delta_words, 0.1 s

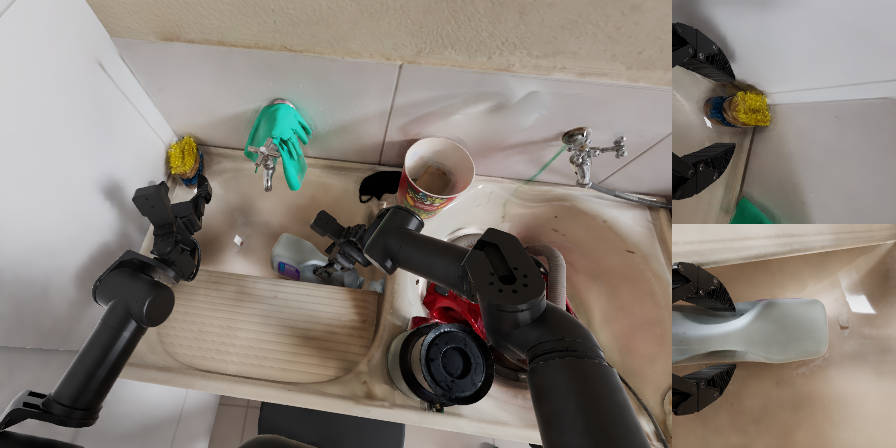R -37 880 276, -47 88 9, 45 15 88, 66. L -376 658 412, -25 30 92, 97 0 26, 78. Camera 757, 0 91 41, 100 0 0

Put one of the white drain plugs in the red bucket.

R right 11 up 2 away 22 tipaway 5 cw 2 tipright 2 open 8 L open 1
